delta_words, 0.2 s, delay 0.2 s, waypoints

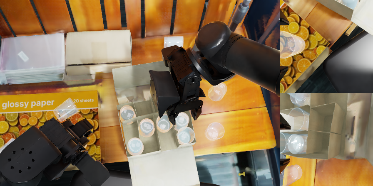R 122 882 194, 11 93 -36, 97 -2 25, 52. L -177 883 123, -2 99 11, -70 6 -71, 73. Camera 974, 0 96 29, 100 0 0

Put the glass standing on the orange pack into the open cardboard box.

R right 16 up 15 away 16 tipaway 1 ccw 5 tipleft 2 open 1 L right 1 down 4 tipaway 0 close 40
